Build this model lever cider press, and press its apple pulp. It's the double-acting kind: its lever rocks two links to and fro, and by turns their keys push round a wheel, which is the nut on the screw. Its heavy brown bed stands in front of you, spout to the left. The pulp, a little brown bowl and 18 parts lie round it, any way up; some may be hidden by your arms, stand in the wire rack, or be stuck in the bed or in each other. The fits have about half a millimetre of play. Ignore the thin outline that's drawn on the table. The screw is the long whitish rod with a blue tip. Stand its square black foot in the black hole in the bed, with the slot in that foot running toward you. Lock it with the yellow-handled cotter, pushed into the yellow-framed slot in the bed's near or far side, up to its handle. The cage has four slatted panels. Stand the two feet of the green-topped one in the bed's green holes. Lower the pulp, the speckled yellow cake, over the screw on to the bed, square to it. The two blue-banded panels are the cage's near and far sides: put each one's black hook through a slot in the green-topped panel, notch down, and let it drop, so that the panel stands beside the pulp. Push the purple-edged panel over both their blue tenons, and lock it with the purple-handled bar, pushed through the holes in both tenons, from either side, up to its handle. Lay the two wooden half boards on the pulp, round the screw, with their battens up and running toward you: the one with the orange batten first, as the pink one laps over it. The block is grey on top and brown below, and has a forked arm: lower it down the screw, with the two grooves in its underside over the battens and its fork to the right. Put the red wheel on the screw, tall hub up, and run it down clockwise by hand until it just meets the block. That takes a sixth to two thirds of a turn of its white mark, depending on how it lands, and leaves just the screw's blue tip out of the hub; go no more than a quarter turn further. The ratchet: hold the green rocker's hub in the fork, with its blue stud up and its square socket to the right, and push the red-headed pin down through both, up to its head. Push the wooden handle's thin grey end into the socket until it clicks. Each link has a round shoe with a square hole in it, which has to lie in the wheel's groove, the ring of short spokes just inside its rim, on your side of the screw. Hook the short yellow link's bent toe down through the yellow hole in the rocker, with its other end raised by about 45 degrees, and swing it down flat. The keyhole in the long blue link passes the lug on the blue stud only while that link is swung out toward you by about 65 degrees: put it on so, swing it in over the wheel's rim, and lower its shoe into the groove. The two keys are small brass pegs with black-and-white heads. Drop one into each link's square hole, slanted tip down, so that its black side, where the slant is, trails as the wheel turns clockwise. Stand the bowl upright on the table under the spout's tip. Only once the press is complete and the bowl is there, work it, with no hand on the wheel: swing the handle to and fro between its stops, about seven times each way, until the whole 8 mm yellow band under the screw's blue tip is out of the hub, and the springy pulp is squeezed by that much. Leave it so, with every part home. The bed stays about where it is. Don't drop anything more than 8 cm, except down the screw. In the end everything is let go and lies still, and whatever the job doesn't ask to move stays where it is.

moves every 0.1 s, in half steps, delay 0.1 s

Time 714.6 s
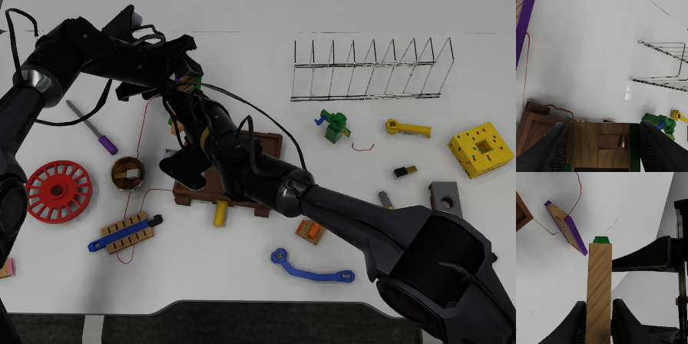C566 R471672360463548580436425515014 L469678369554577535576438520050

R500500498500500500491
R500500498500500500491
R500502498500500500491
R500500498
R502500500
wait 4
L500500500498500500514
L502500500498500500514
L500500502500500500511
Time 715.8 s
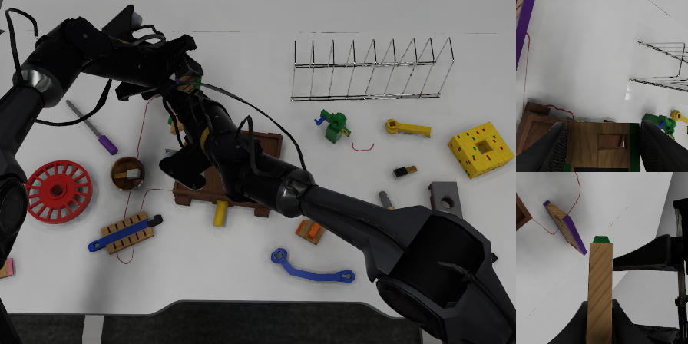C566 R471672360463548580436425516010 L469678369554577534576438520061

L500500504
L500500506
L500498506
L498498506
L498500504
hold
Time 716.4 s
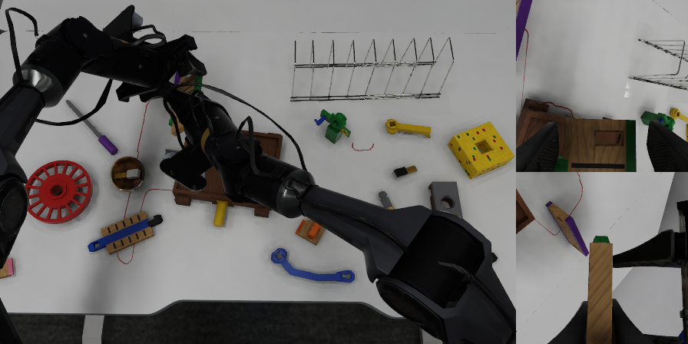C566 R471672360463548580436425516010 L470678369554577534575438521062

hold
hold
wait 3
L484484493
L469466485
L463448482500498500500
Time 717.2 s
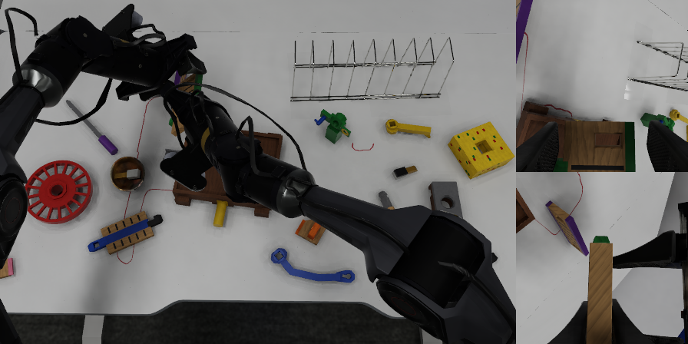C566 R471672360463548580436425516010 L469676369554576535575437520062

L459440482502498500500
L470430493508498500500
L478420505516498499500
L485414513520498499500
R519462485506502498491 L485394513526496499500
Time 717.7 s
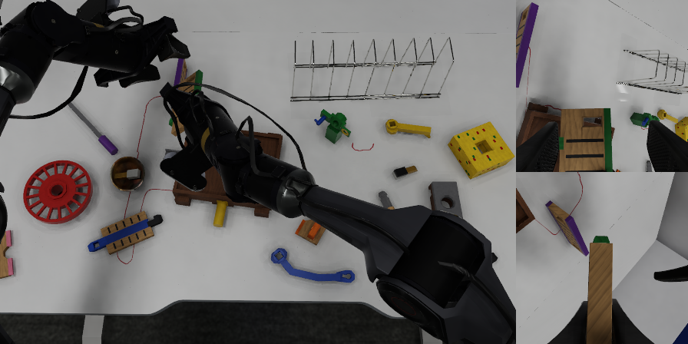C566 R471672360463548580436425516010 L464664369554573541575436515062

R539426470512504495491 L480378509532494499500
R554422463515506487491 L474386491532490499500
R558434463517508479491 L469398477530486501500
R556458465517508475491 L467418471526484501500
R553488470513508469491 L462446456520484503500
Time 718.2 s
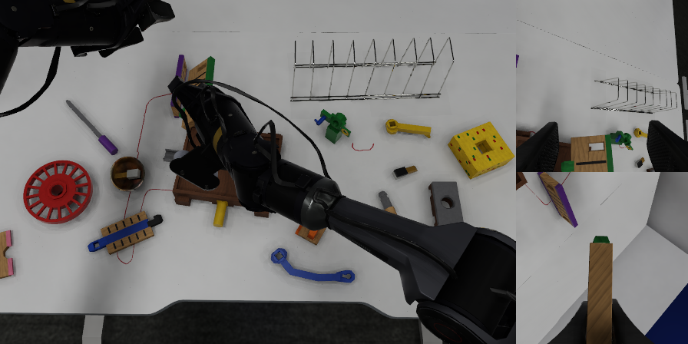C566 R480657354468542585432427510010 L461640369552561559574433503062

R551504472511508467491 L457466440516482501500
R547514474508508466491 L457476434514482501500
R543524476506508466491 L457494432512482503500
R539532478504508466491 L457508432510484504500
R537536480502508466491 L457518430506484504500
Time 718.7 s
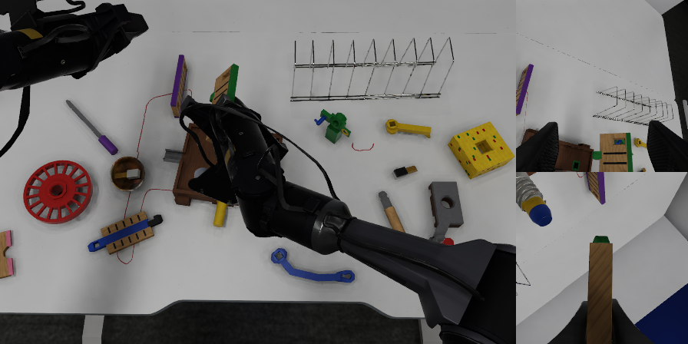C566 R488658350478543588420441509010 L455636357545556570575434504062

R535542482502506466491 L461530432504486504500
R531548485502506464491 L461536434504486504500
R529556485500506464491 L463542436504486504500
R525564487500504462491 L463548440502486506500
R525568487498504460491 L465552442500488506500
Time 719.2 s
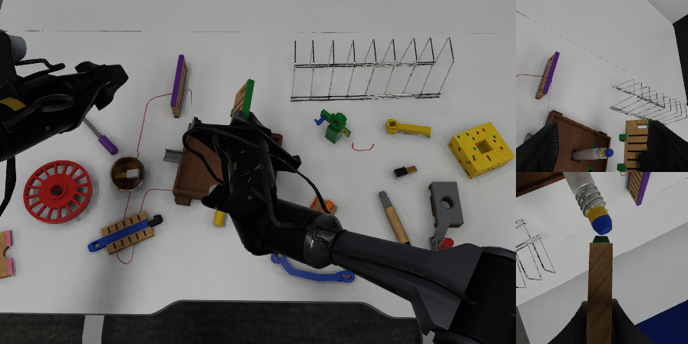C566 R494665347490545589410457511010 L448642342538555575576436508062

R523568487498502460491 L467554443498488504500
R521570487498502460491 L471560445498490504500
R520572489498502462491 L474564447496490504500
R518568489500502464491 L476562451496490504500
R516550491501502470491 L480542467496492502500
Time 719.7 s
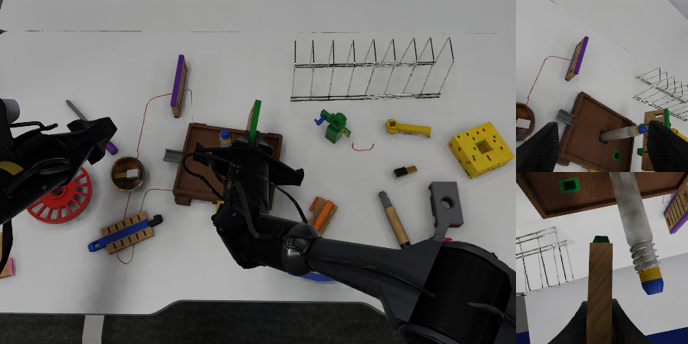C566 R497677345500548588403478512010 L443654330531557576578439513062

R510546494501502474491 L485536475496494500500
R506544496501502476491 L489534478496496500500
R504542498501502480491 L491536480496496502500
R502536498501500482491 L491530482496496500500
R502528500503500484491 L491524486496496500500
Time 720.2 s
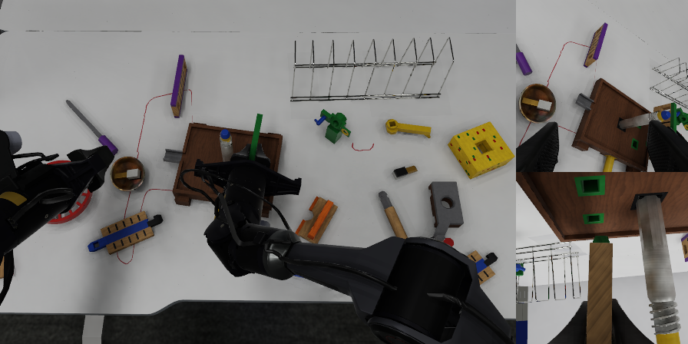C566 R497685345507549587401491513010 L440662324528560575579441517062

R502522500503500486491 L493520488
R502518498503502486491 L494518490496496500500
R504518498503502486491 L494518490
R504518498503502486491 L494518490
R506520498501502486491 L496518490498498500500
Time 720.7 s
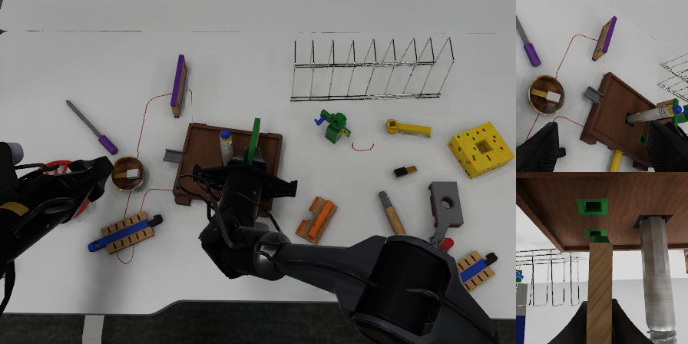C566 R497689345509548587401496513010 L439666322527562574579442520062

R506514498502500490491 L498512492
R506508496502500492491 L498506496
R506506496502502492491
R506506496502502492491
R506506496502502492491
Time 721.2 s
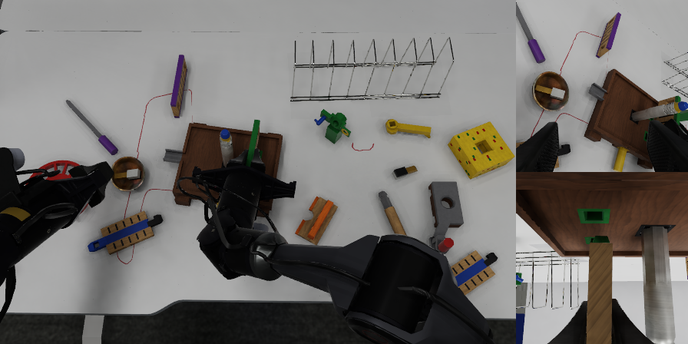C566 R496690345510548587401498512010 L439668321527562574579442520062

R508506496502502492491
R508506496502502494491
R506504498
R504502498
hold
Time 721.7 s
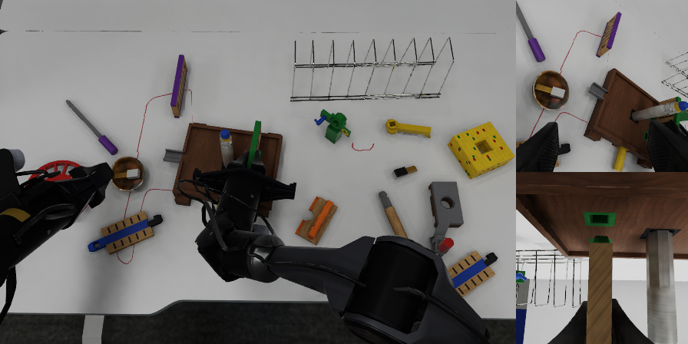C566 R497691345512547588401500513010 L439668321527562574579442520062

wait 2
R502508500
R502514502502498500491
R502518504
R502516504
R500510504
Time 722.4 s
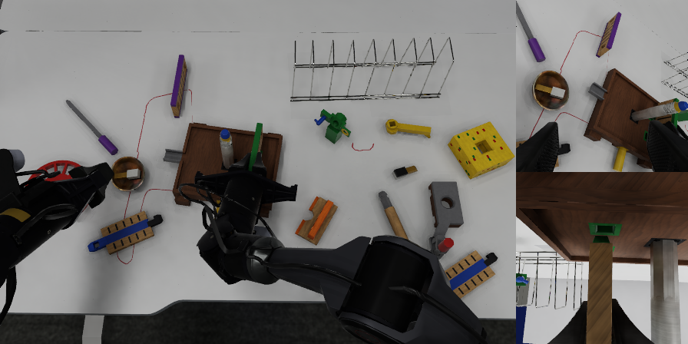C566 R498693345512546588401502513010 L439668321527562574579442520062

R498506502
hold
hold
hold
hold
hold
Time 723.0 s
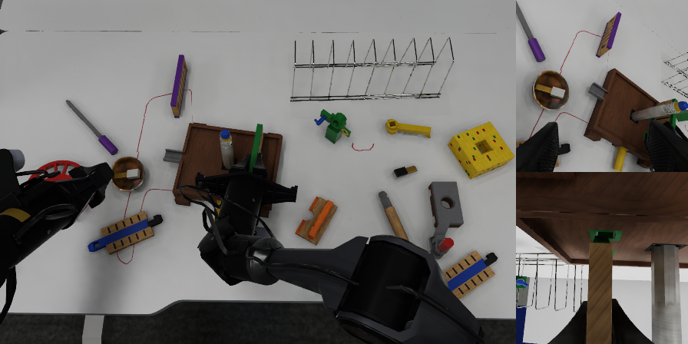C566 R498694345512546588401502513010 L439668321527562574579442520062

R498502500500498502491
hold
hold
hold
hold
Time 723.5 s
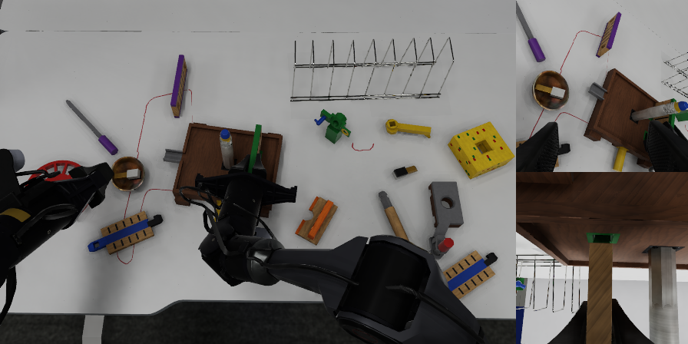C566 R498694345511546588401501512010 L439668321527562574579442520062

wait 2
R500502500
R500504500
R500506500
R502510500
R502514502
R502518502
R502522502
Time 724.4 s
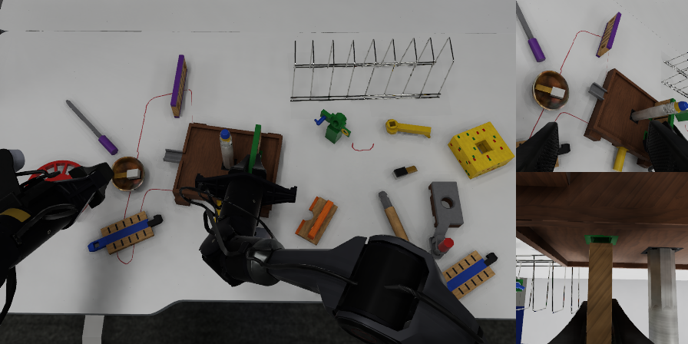C566 R497695345510545589401500511010 L439668321527562574579442520062

R502524498
R502526494496500500491
R502522494
R500522494494500498491
R500526492492498498491
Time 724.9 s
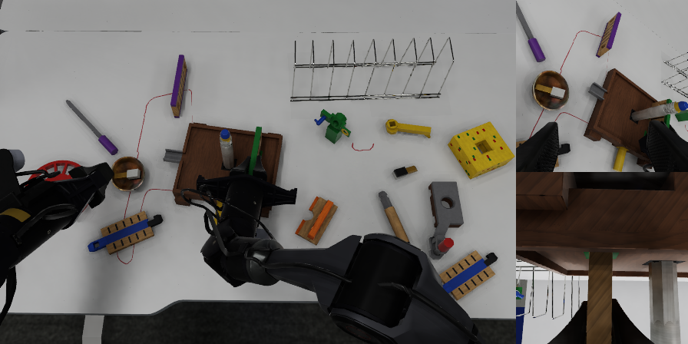C566 R498697345510545589401499512010 L439668321527562574579442520062

R500524492492498498491
R500530490490498498491
R499536488488498499491
R499536488490498498491
R499534488490498498491
R499534488490498498491
R500528490490498498491
R500522492492500498491
R500522492492498498491
R500518494494500498491
R500512494496500498491
R500510494
R500506496498500500491
R500500498
R500500498500502500491
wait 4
R502500498500502500515 L502512500495510512480
R502500500500502500515 L504526500491520522480
R502500500500502500510 L504536500489530533490
L504540498488536537500
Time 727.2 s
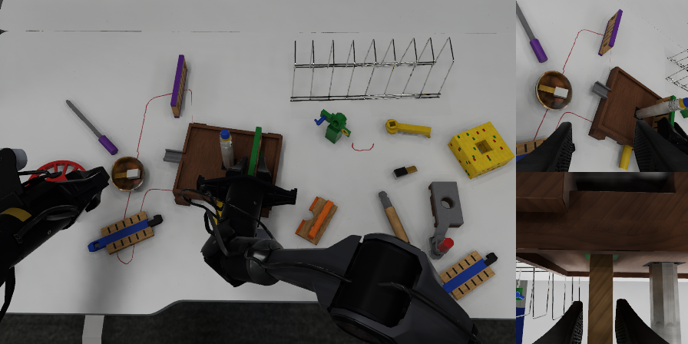C566 R498697345510545588401499512023 L438670320526566571585449516043

R497488480 L502540498488536537500
R494476458500498500500 L500540496486536537500
R492460448500500504500 L498540496486538535500
R492446450502502510500 L500538496486540535500
R505438478505510522500 L500538494485540533500
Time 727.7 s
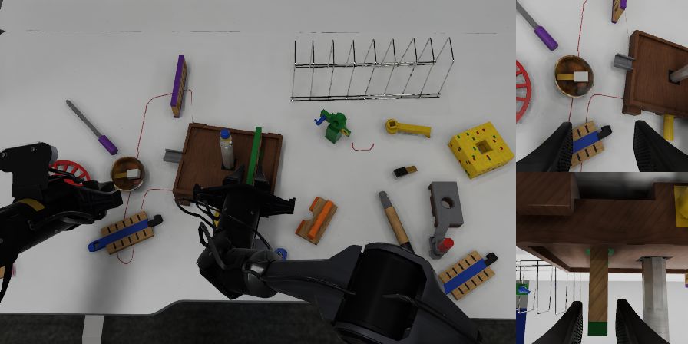C566 R496693338510546588401497513023 L436679319525578557596471498043

R516438501505518532500 L496538492485538531500
R529450519506526538500 L494540492485540531500
R537462528504530540500 L494540490485540531500
R542472534504532542500 L492538490483542529500
R542476534504534542500 L491536488483542529500
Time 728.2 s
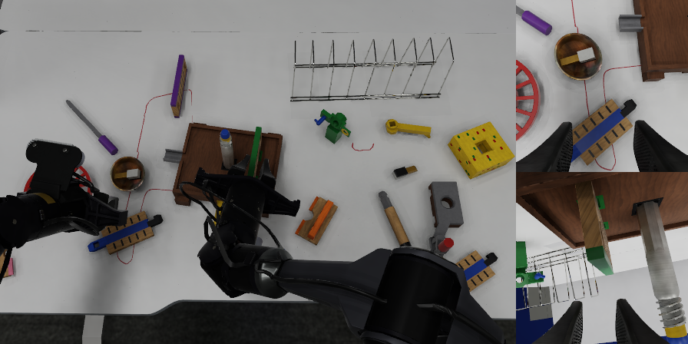C566 R499686340513545588406478525023 L434686318522586545597488477043

R540480532504534542500 L491536488483542527500
R537482530506532542500 L489536486483542527500
R539482530506532544500 L487536487481544525500
R539484530506532544500 L487536485481544525500
R539486530506534542500 L485536485481544523500
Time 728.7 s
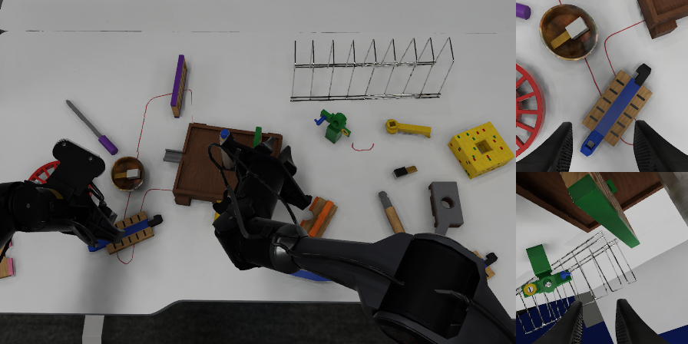C566 R509684346524547585426453547023 L430693316517594529586500449043

R539490528506534542500 L483534483481544523500
R539490526508532542500 L483534483479544521500
R539490526508532542500 L483532483479544521500
R539492526510532542500 L481532483479544519500
R541494524510534542500 L481530481477544519500
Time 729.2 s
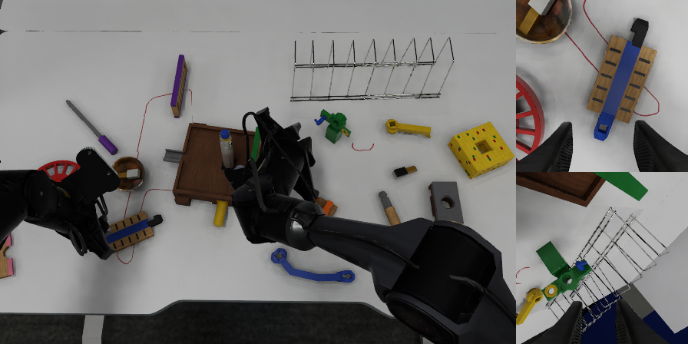C566 R518684351533550580453435560023 L426699314510599514568504426043

R541494522510534542500 L479530479477544519500
R541492522510534542500 L479528479477544517500
R541492522510534542500 L485520483483532513500
R541494522512534540500 L492510490488520507500
R541494520514534539500 L498504494492510504500
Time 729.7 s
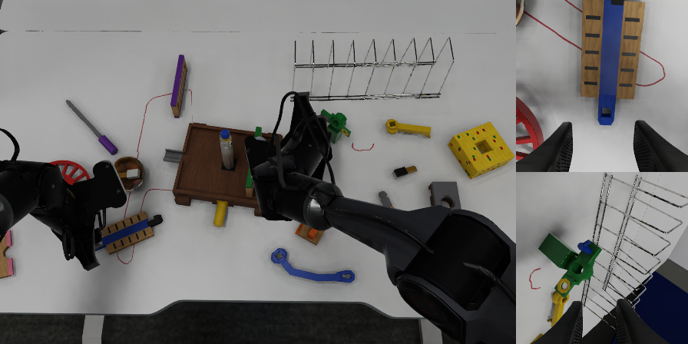C566 R527685355541554573486424564023 L422703312503600502549501413043

R541494520514534539500 L498500494494506502500
R543494518514536539500 L498500494494504502500
R545496518514536539500 L500502494494504502500
R543496516516536537500 L498502496
R543496516516536537500
